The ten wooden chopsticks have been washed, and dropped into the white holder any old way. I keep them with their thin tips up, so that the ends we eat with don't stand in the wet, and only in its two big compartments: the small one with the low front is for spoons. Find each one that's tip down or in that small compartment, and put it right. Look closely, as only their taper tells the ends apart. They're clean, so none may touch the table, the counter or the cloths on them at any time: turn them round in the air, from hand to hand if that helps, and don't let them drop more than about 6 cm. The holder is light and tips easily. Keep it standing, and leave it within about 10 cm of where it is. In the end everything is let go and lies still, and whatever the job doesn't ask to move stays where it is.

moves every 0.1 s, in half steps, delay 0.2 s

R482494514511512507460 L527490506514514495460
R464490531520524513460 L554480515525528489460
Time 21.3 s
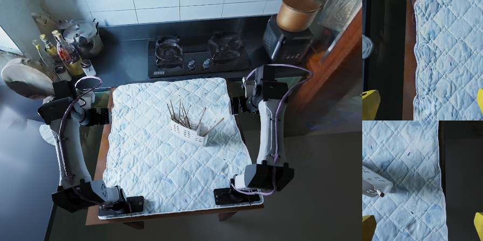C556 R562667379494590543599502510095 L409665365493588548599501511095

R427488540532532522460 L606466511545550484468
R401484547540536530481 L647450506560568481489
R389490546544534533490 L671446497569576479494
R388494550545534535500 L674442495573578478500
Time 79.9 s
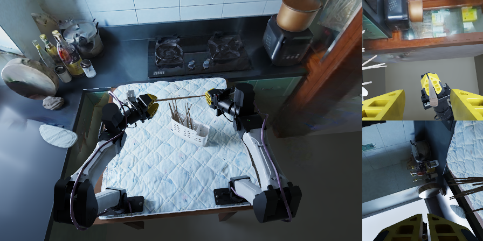C556 R522656391437527572506595469004 L473657383579496561499400494044

R514510495514488442497 L487502474
R518508494521484421497 L497504485
R516502493523480409497 L501504488
R514500491527480402497 L500504490
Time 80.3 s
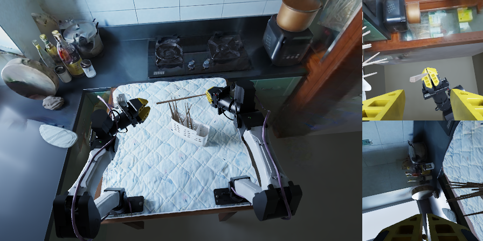C556 R523654391438530573516595474004 L465655377578493562499400491044

R511500490526482399497 L500502492
R511502490526484397497 L499502494
R509502490526486397497 L501500496
R509504490528488398497
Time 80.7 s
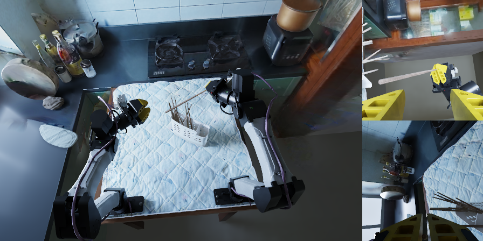C556 R522646392448542574560580497004 L465656376580494560499400492044

R505508489528490398497
R503508488530490398497
R493506486531490404497
R487504485532490409497
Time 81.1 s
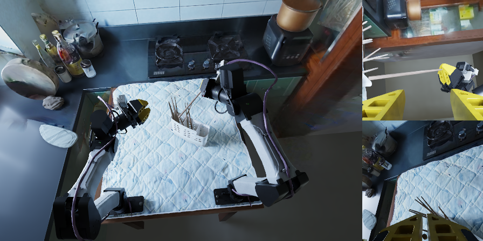C556 R518641390461547579588545517004 L465656376580494560499400492044

R487534485520490433497
R491562488509492455497
R503562495500498473497
R509544498498502483497
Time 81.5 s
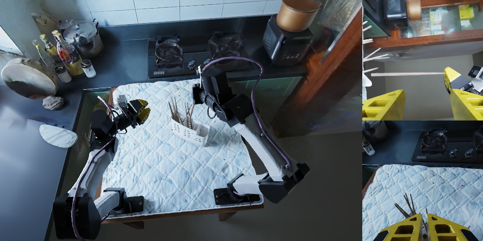C556 R512641386469547583595508531004 L465656376580494560499400492044

R506512499502502492497
R506506499
R507508497
R507510497
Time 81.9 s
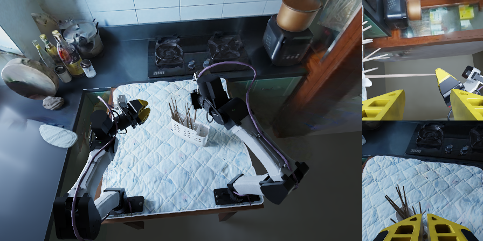C556 R512647386473550582595501531004 L465656376580494560499400492044

R507512497
R503510497
R502506499
hold
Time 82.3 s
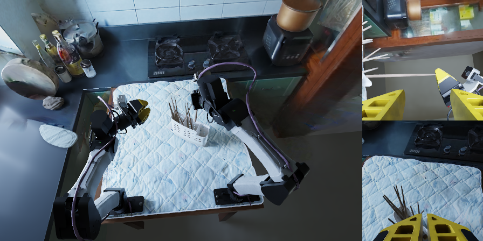C556 R513647386474550583595500530004 L465656376580494560499400492044

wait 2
R499516506505500505497
R495532513510502511497
R492560515510500511497
R490570518510500511497
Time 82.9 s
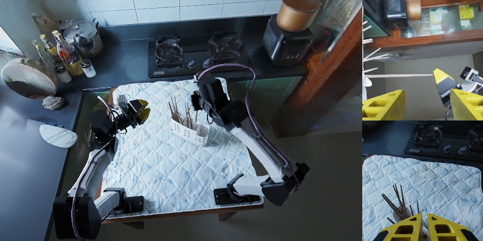C556 R513650386474550583595499530004 L465656376580494560499400492044

R487576520510500509497
R489578520510500509497
R492576517508500508497
R494574515506500508497
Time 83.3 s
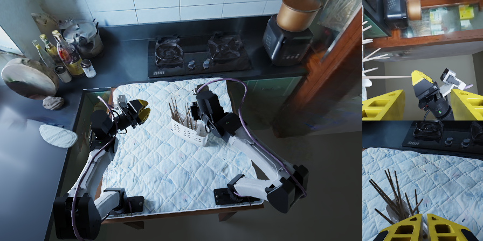C556 R513667386474550583595499530004 L465656376580494560499400492044

R498556510503500505497
R501540506500500502497
R499512506501498504515
R497500505501498504515
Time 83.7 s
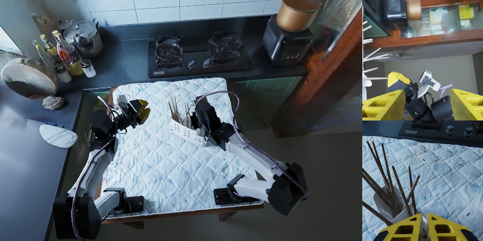C556 R513683387475551582595498530004 L465656376580494560499400492044

R505484479496494499518
R516472450489490493506
R545460439489482495500
R569450442492474500500
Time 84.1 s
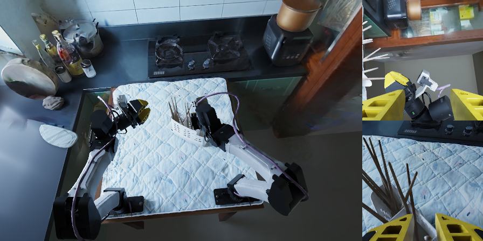C556 R514683386475551582595498530022 L465656376580494560499400492044

R597460453495476503500
R606472459495476503500
R594484467496480501500
R580488474495484503500
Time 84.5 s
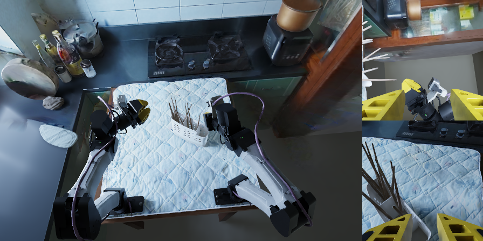C556 R530674380473549583595499531023 L465656376580494560499400492044

R554488482495490503500
R537486490497496503500
R510484492499494504500
R496486493499490504500
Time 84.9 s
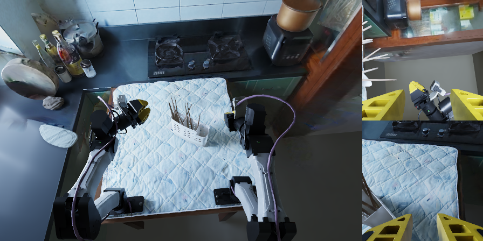C556 R548672378478549584597499526023 L465656376580494560499400492044

R489488493499490504500
R489488495499492504500
R489488495499494504500
R491488496499494504500
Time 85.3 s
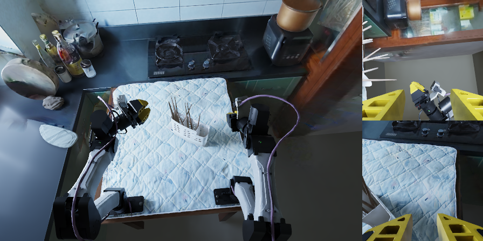C556 R551672377477549584596499527023 L465656376580494560499400492044

R493490496499496504500
R494496499
hold
hold
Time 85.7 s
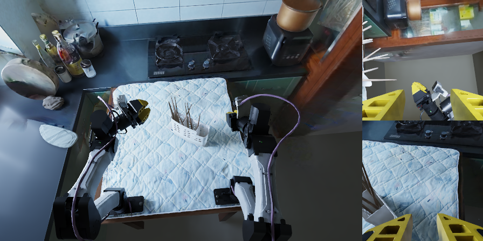C556 R549670377474548584596500529023 L465656376580494560499400492044

hold
hold
hold
hold
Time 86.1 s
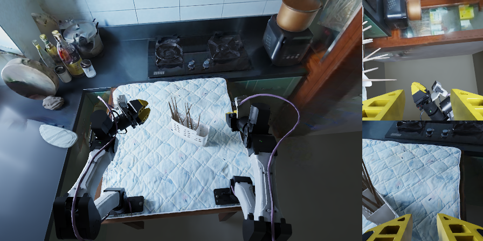C556 R549671377474549583595500530023 L465656376580494560499400492044

hold
hold
hold
hold
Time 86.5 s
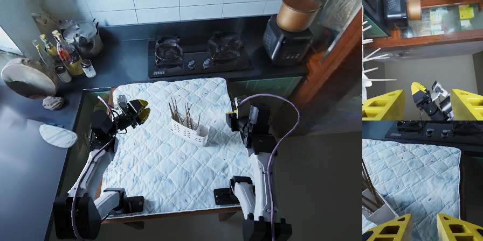C556 R549671377474549583595500530023 L465656376580494560499400492044

hold
hold
hold
hold
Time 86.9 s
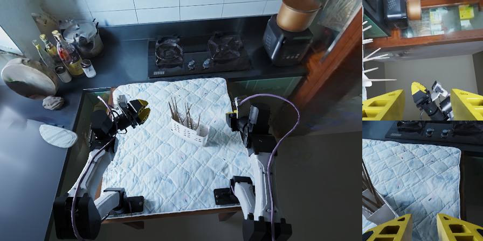C556 R549671377474549583595501530023 L465656376580494560499400492044

hold
hold
hold
hold
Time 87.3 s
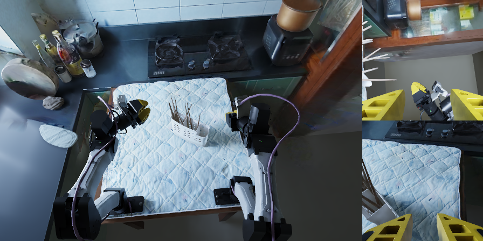C556 R549671377474549583596501530023 L465656376580494560499400492044

done
